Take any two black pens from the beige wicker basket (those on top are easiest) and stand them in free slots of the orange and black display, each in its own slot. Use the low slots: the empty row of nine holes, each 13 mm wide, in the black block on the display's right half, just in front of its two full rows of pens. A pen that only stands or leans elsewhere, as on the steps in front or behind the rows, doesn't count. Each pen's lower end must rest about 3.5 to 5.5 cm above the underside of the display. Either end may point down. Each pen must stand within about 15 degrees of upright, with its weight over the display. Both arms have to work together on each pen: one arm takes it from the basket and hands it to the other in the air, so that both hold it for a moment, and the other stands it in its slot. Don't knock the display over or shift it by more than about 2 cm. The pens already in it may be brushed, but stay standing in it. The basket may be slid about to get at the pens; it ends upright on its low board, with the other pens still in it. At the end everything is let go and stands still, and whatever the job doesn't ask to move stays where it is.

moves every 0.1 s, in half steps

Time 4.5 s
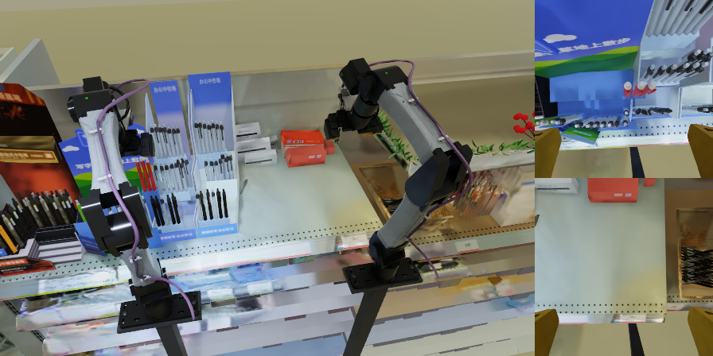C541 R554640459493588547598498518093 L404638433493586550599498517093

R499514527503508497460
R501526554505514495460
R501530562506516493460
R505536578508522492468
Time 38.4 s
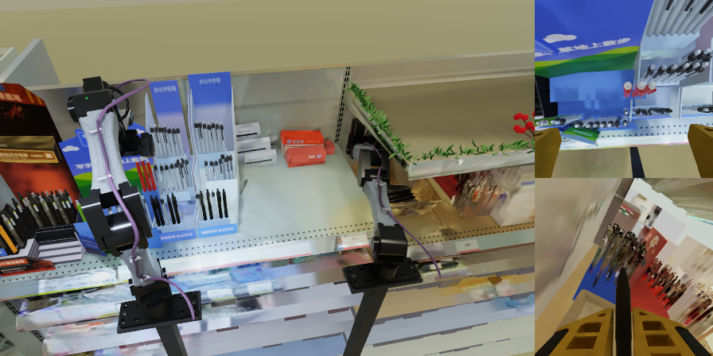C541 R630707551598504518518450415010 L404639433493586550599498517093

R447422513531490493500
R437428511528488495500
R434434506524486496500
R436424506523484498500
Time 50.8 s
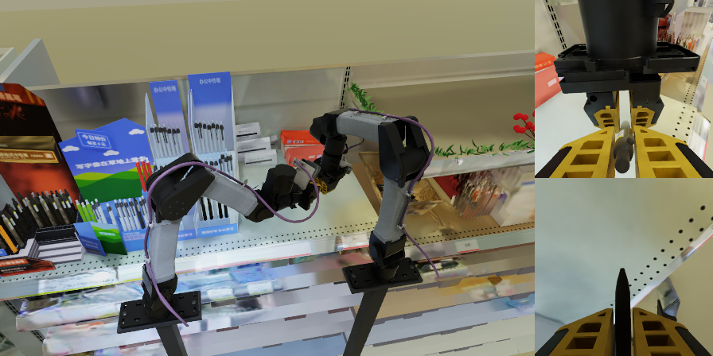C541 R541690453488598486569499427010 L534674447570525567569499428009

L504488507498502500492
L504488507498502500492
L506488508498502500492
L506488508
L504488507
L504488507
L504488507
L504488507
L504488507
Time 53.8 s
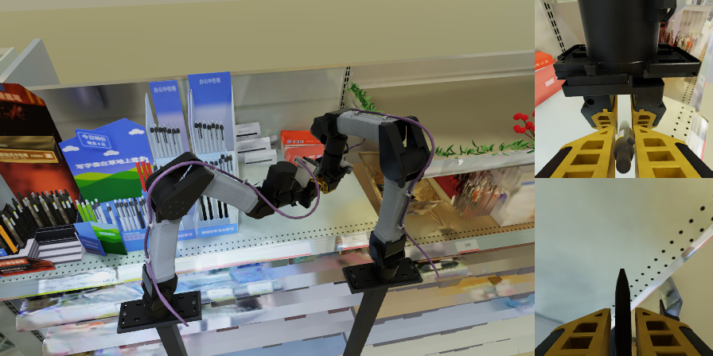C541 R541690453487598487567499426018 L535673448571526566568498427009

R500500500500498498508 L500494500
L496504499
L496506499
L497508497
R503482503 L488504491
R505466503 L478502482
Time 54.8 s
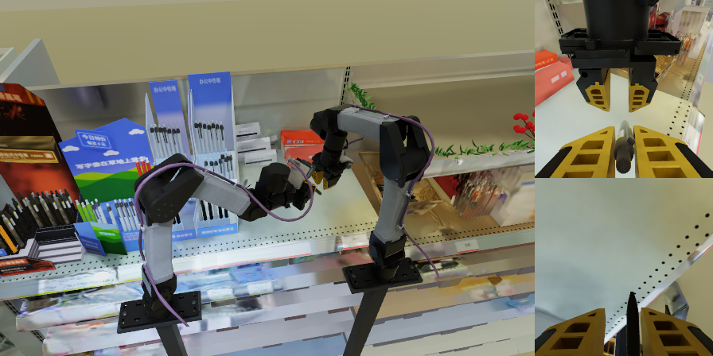C541 R541687457488599493566502425022 L530671444571526566568498427009

R513528602529516485500 L463480484499500504492
R513530617535518484500 L463500491495500511492
R515526626537520485500 L459510491492500516492
R517522628541522486500 L452510494491502520492
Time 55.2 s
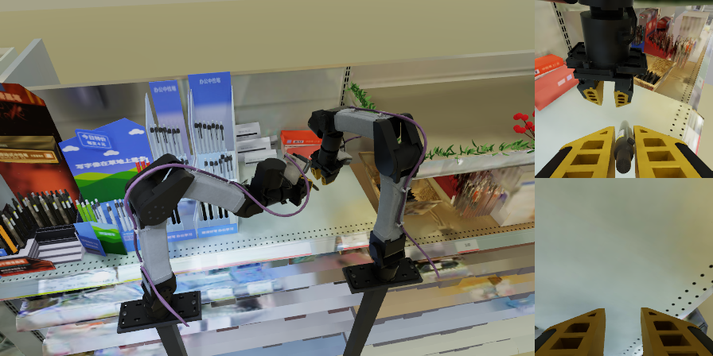C541 R542691467494600504561507421022 L527668444570526566569498428009

R517520626541522486500 L454502492493502519492
R521518627541524486500 L453496492493504519492
R522516630543524486500 L451492489493506519492
R521512625540524488500 L454490488493506519492
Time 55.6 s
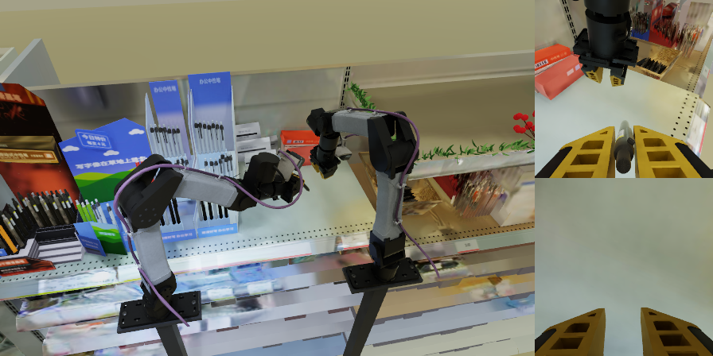C541 R544695482501598520553517417022 L520668446568534565570499428009

R523510626543526486500 L452484488491506518492
R527506629545528487500 L452480486492508516492
R526504616540526488500 L456484485492508516492
R531502620542528488500 L452486479490508516492
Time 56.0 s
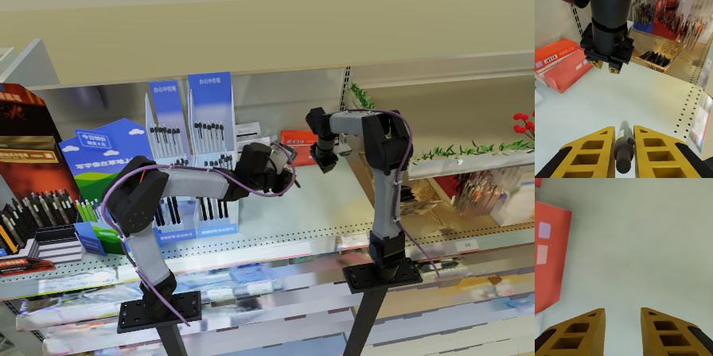C541 R547697495508594534544527415022 L514664447566539564569500428009

R534498624546530489500 L448486476488508515492
R531496611542526490500 L453488475488506514492
R535494612544530491500 L449482473489506512492
R538490617548534490500 L446480470485508511492
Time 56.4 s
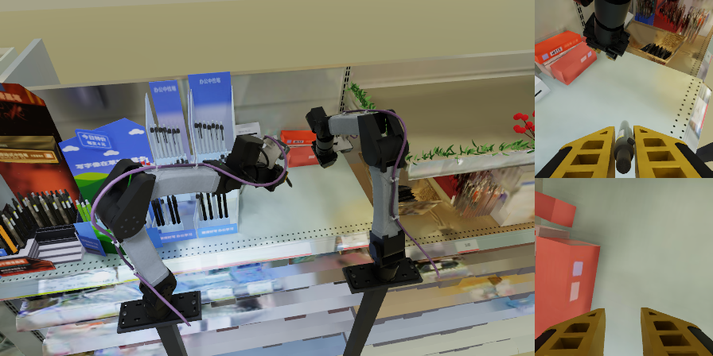C541 R550698506516587547536539415022 L508661447565545561569499428009

R534490602542528490500 L454486470487508511492
R540490603544532491500 L448480468485506509492
R545486607548534492500 L446478461483506508492
R551482614553540493500 L435474456478504505492
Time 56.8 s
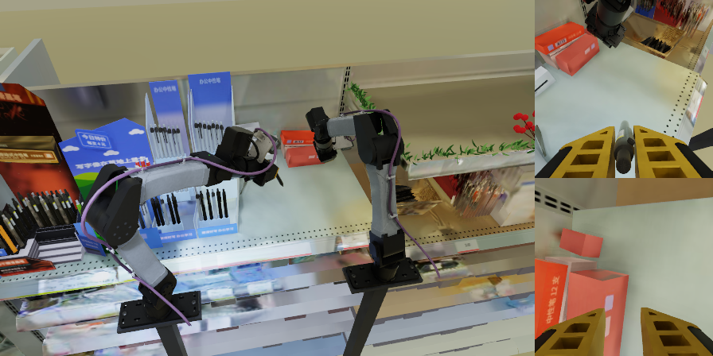C541 R554699516525578557526552419022 L501657446564550558569495428009

R556480613556542492500 L429464455477504502492
R557474608558544492500 L429462449473502499492
R558468604559544495500 L430464445470500496492
R562464596561544495500 L429468438467498493492
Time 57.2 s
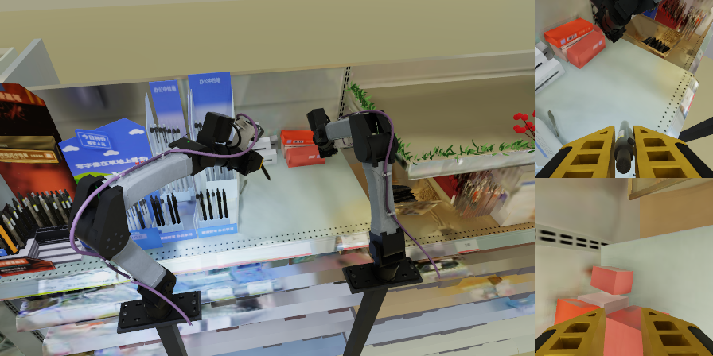C541 R560698528537564567514568428022 L490648444564552556571487431009

R565460591561544495500 L430470436465496491492
R569460584561546495500 L430468436465492491492
R571458578561546495500 L432468435466492489492
R581460570559546488500 L430468435466488489492
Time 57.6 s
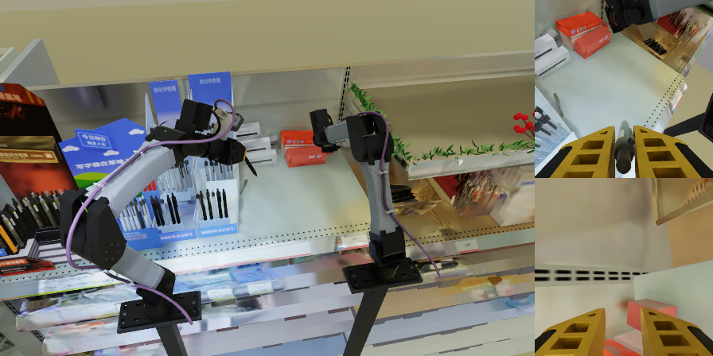C541 R567695538550547572503583444022 L479640441564554555575475438009

R591464565554546483500 L428472434466486489492
R601480549542544474500 L430478435469484494492
R608496536531542467500 L430486436470484496492
R612504523520540462500 L431496439473484501492
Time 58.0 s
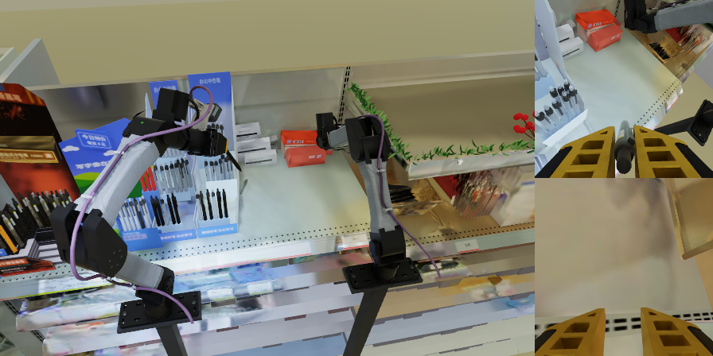C541 R580695544566530569503591458022 L467632437559556558580467450009

R611504518514540460500 L432502443474482504492
R588496512510534468500 L451510448478488505492
R587492506510534470500 L450510452482488508492
R591494501507536471500 L445512455485488511492
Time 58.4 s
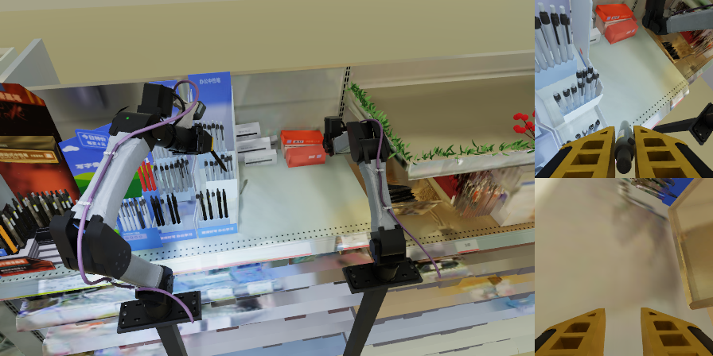C541 R593696545578518560510591460022 L458630435552561560585465461009

R583500499506532475500 L449510458489488512492
R584516493502534476500 L444510459491488518492
R580526487502534478500 L436512459492488525492
R563524496507532481500 L425512462493486529492
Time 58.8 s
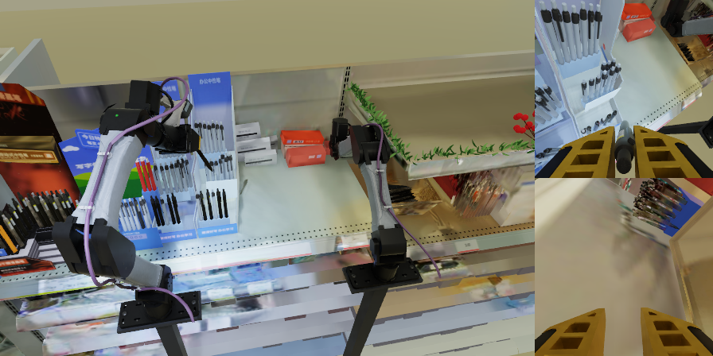C541 R603698546587509549514590459022 L449629434543564564590470469009

R550520498510530484500 L421514461492486533492
R537510508516526487500 L425520462491488537492
R530502512521522491500 L427522461488488538492
R531504514522520495500 L429526463486490538492
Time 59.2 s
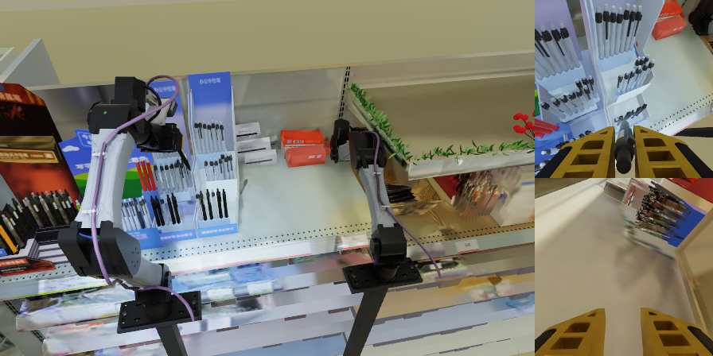C541 R607698549591501542515593466022 L437627432528568568596483478009

R536510513519520497500 L427526463486490538492
R543518511518520501500 L428528465484490539492
R547524508516518502500 L430530466482492539492
R557532504515518504500 L430530466478492538492
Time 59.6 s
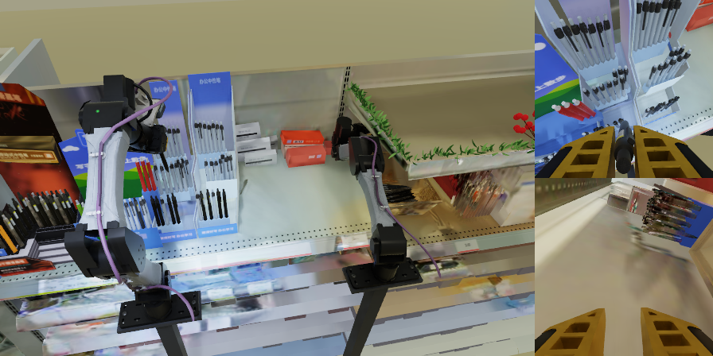C541 R610696552593497537513596475022 L428627431513571569599497484009

R563538504515518504500 L428530465476492537492
R581546500509520504500 L431530464474492537492
R593554493501522504500 L432532460474492537492
R500500500500500500500 L500500500500500500492
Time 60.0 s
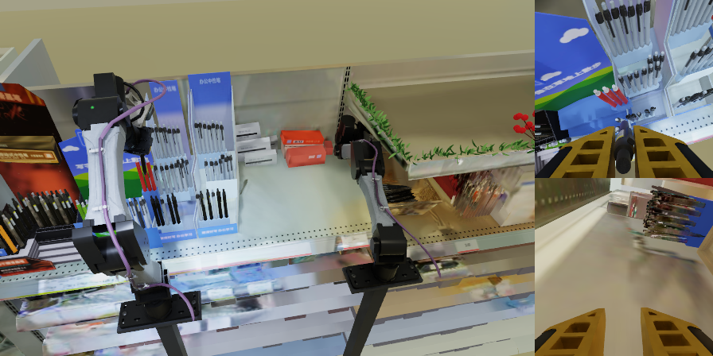C541 R615695555595496532509599486022 L416627429495575565599513492009

R500500500500500500500 L500500500500500500492
R498510491494500499500 L506500501
R507486496 L502504499
R507480498 L505508497
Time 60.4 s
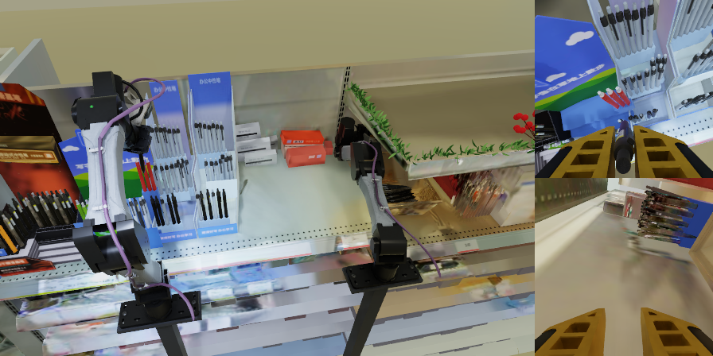C541 R615698554595497532509598482022 L416626430495575566599513492009

R507480498 L505510495
R507480498 L505508495
R507468496516502500500 L496514493494498500492
R505456495529502501500 L484518490492494500492
R504458493535502501500 L471524484489488501492
R504462491537502501500 L464528480487486503492
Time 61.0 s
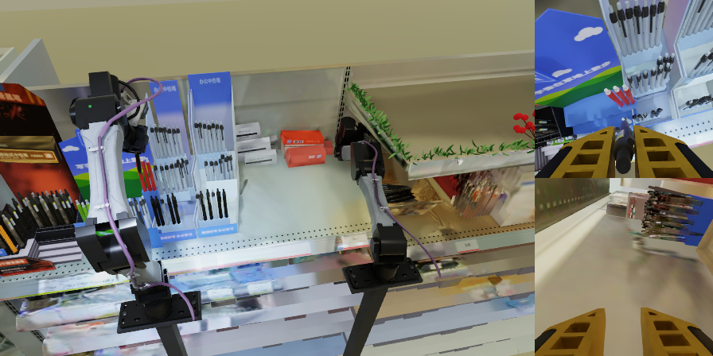C541 R615696553595495532509599490022 L413627429492575566599513497009

R507468489533502500500 L460532477486486505492
R507476489527504499500 L459536475484486504492
R517484492517506498500 L455538474483486504492
R527492492507508498500 L456540476483488504492
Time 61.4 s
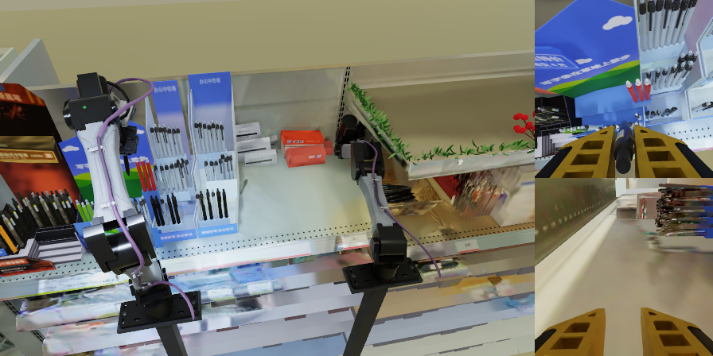C541 R615689553595490531509600504022 L406627428485575564599514507009

R548522492486512497500 L457538481483490504492
R567544488472516497500 L458536485484492504492
R594554487458522495500 L459532490487494503492
R620566483445526496500 L458526493491496504492
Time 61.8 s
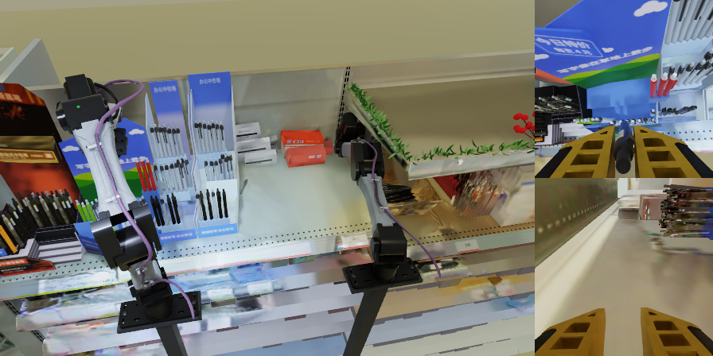C541 R615688554595491530510600499022 L398628426478577560598516514009

R621566479450526495500 L474522495493500502492
R644568471445530496500 L475518500495502503492
R643562466455528497500 L489518501496506501492
R641568464449528499500 L481516503496504501492
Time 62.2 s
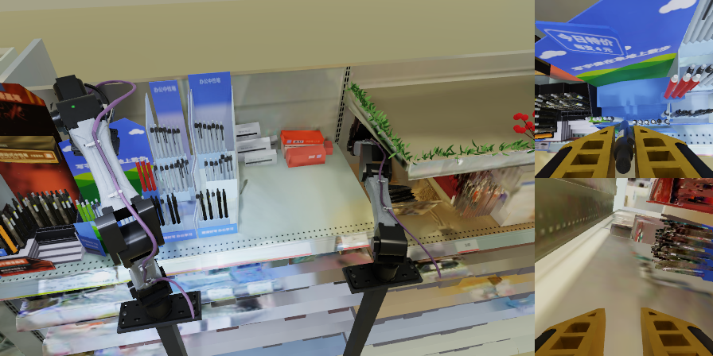C541 R634690551598494519510598482022 L393629426475576560597518517009

R567566482454514501500 L489516503496506501492
R529566493450508502500 L479512501498504501492
R526562494446508503500 L473506501499504504492
R536560489442510502500 L465504501501504504492
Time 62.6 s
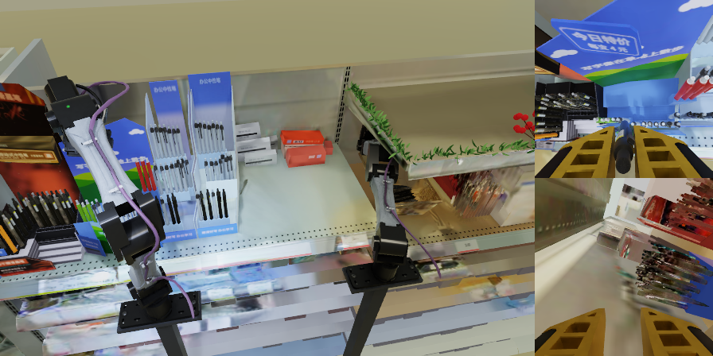C541 R641693549599497516508593465022 L388629426472576559596520520009

R543562486437510503500 L462500503500506506492
R542574482433508503500 L463500501500508506492
R536580482433506505500 L463498499500510506492
R525586484431504505500 L464502497499510506492
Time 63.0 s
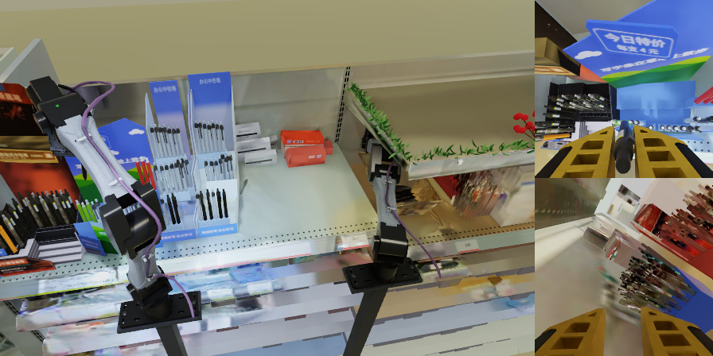C541 R646697548599502513505583444022 L379628425469574559595523521009

R514584485431500505500 L464504497497510505492
R505586487430498507500 L462508494497510505492
R502588486428496506500 L461512492495510505492
R498590483426494508500 L461518490493510502492
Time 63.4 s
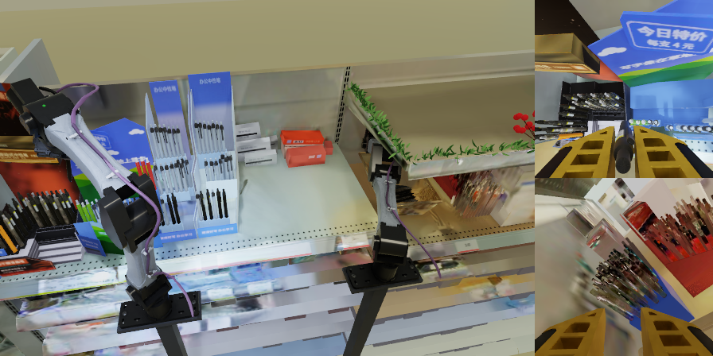C541 R646703547599508512504565424022 L371628424466574558594526522009

R497590481426494508500 L461520490494512500492
R500588475426494508500 L459526490492510498492
R504584470426494508500 L460530488493510496492
R505584466425494510500 L460536488494510492492
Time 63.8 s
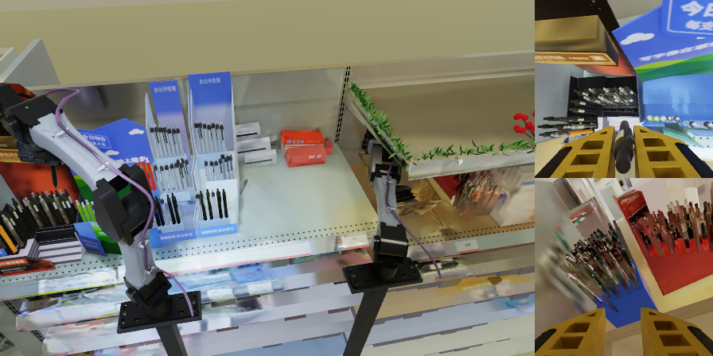C541 R645711545598515512505541409022 L362631421466576555594526521009

R505578464427492512500 L460540488494508490492
R503568464431492513500 L463544491495508488492
R502564459431492513500 L464548495497508487492
R499554454432492516500 L466550495498506483492
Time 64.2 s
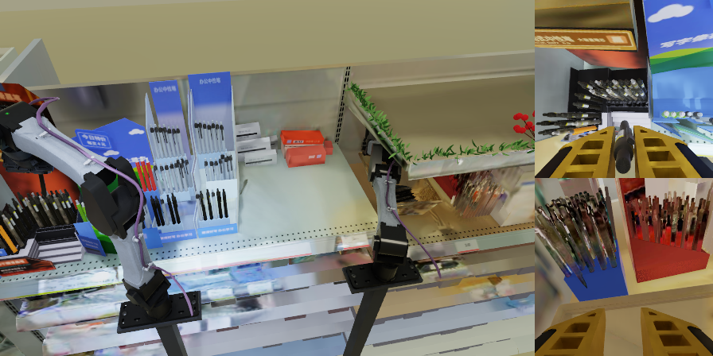C541 R644720541596524511507514401022 L353637418470579553595522522009

R498548450432492516500 L466552497500504484492
R495534449434492516500 L469554498501504482492
R491518448436492517500 L472556497503504480492
R486504449440492518500 L472560495504502478492
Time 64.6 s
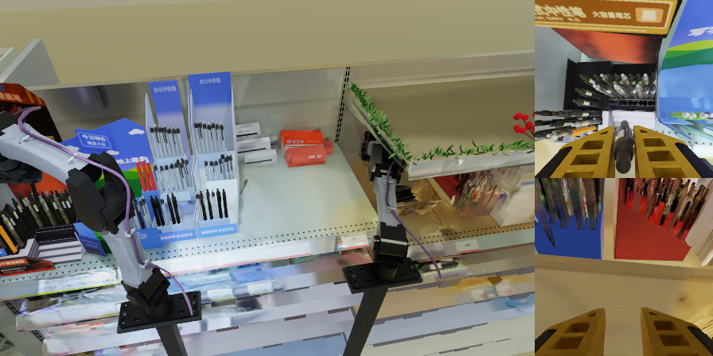C541 R642728535594534507511488401022 L346644417473581552596516524009

R482498448441492520500 L473562493504502478492
R479498447444492519500 L479560495504502478492
R500500500500500500500 L500500500500500500492
R500500500500500500500 L500500500500500500492
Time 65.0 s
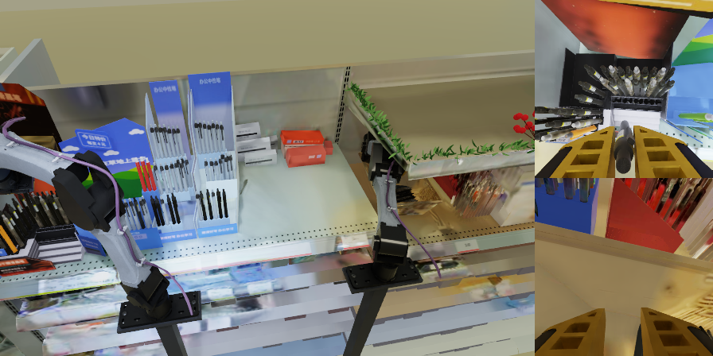C541 R641731532591541504515476404022 L339650415476582552596510528009

R506486516507500498500 L508494502
R507488512 L511498499
R508488510 L516504500
R508498502 L517504498
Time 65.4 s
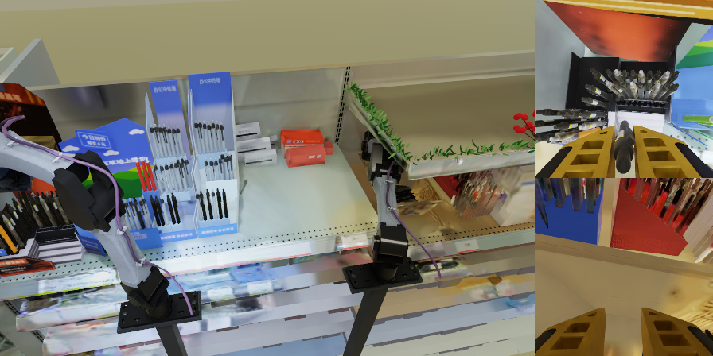C541 R641729534591541505515479403022 L338649416475581552595512528009

R506502500 L519504499
R506502500 L519504499
R504508491489502495500 L515512498498502491492
R501516480481502495500 L511520499499502489492
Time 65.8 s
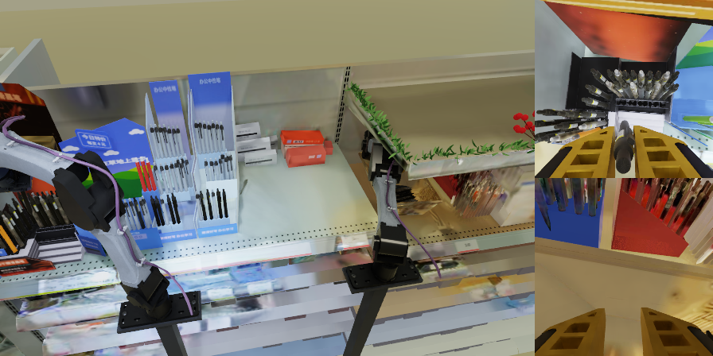C541 R641728534591540506515480403022 L338649416474581553595512528009

R498524468470502496500 L507528498500502485492
R493536457459500498500 L503540497501502482492
R488536451454500501500 L501546496503500480492
R483540446450498504500 L503548497504502478492
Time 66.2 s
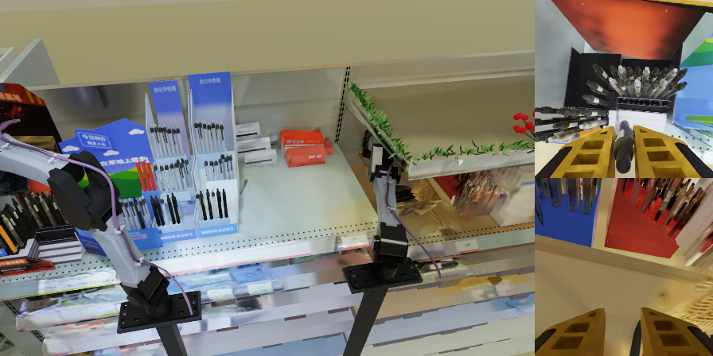C541 R641727532591542502515471406022 L335652415476582552595509530009

R479540445450496508500 L506544500505502481492
R475540446451496512500 L510544501504504478492
R477538455460496510500 L515538504503504480492
R479534462466496510500 L518536503503504482492
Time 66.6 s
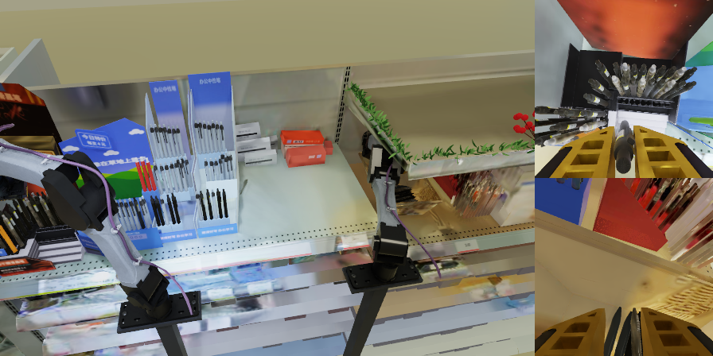C541 R639728527588547496518458411022 L333655414478582553595505530009

R478538463468496510500 L520530503502504484492
R478536463468496512500 L520528501502504484492
R479532468471496509500 L520530501502504484492
R480530472475496510500 L520530501502504484492
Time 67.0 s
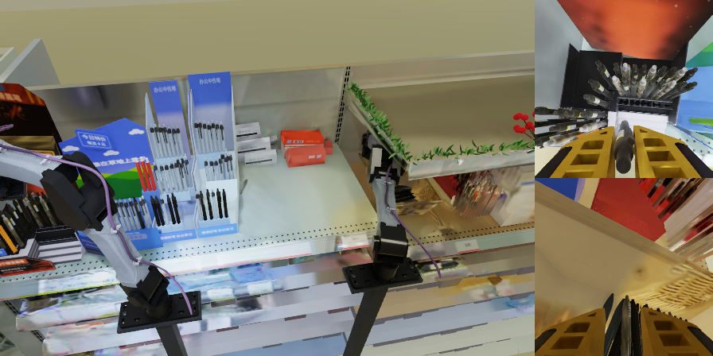C541 R637730524586551493522452415022 L333655414479582554595505531009

R482532473477496511500 L520532501502504484492
R484532475479496509500 L522532504502504484492
R487528478480498505500 L522532504500504484492
R491524479481498501500 L524532502500504484492
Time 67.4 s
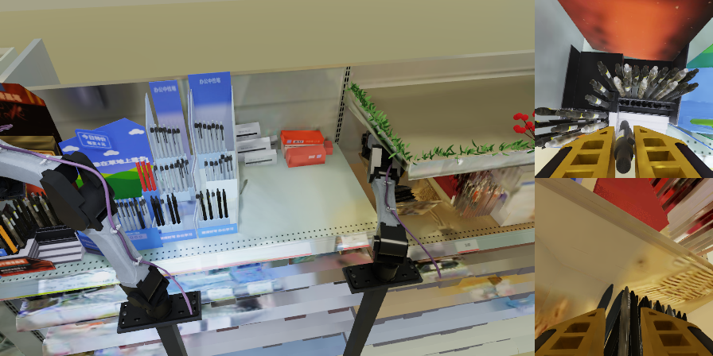C541 R636730523583555492524451416022 L332655414478581554595505531009

R492520483484498500500 L524532502501504482492
R491530477482498499500 L524532502500504484492
R492540475482498499500 L524532502500504484492
R492542475482498499500 L524532502500504484492
